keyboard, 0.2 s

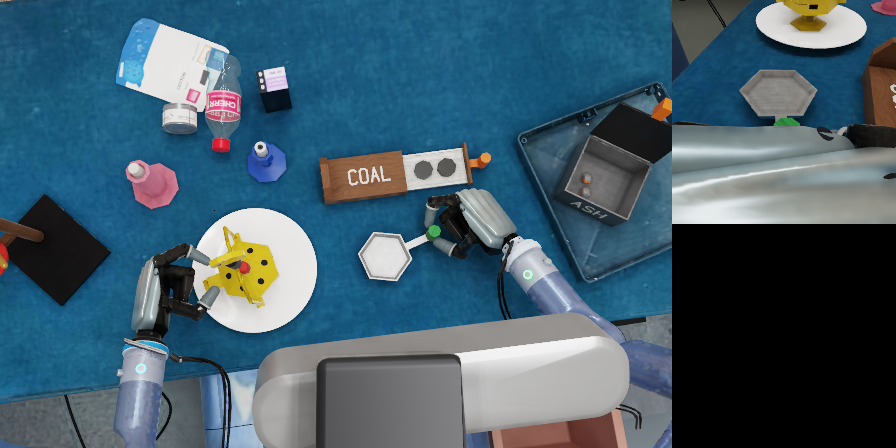R 160 1068 161, -82 49 -30, -35 -2 94, 19, tips -32 87 128, -30 128 130, -28 83 92, -42 84 79, -72 97 92. L -195 1003 82, 91 26 32, -37 17 91, 34, tips 17 79 125, 15 136 127, 15 85 84, 29 85 71, 58 99 87. Camera 1121, 0 99 16, 100 0 0

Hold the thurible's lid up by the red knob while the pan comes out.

R> x19 L> z6
